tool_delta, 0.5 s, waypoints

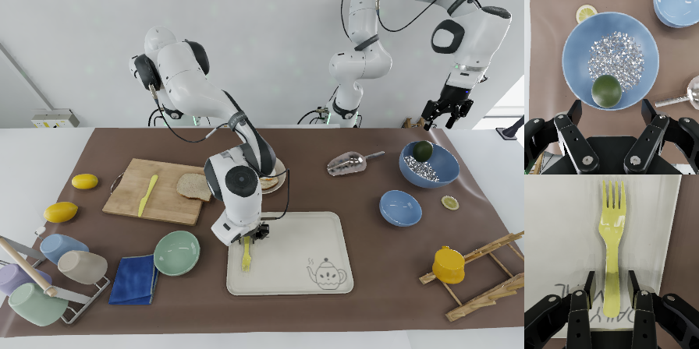R -39 768 299, 0 100 0, -100 0 -2, 39. L 615 595 637, 3 97 -23, -99 0 -11, 79. Camera 795, 1 81 59, 100 -1 0

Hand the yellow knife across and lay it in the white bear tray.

R456585419500500504501 L500500500500500500499
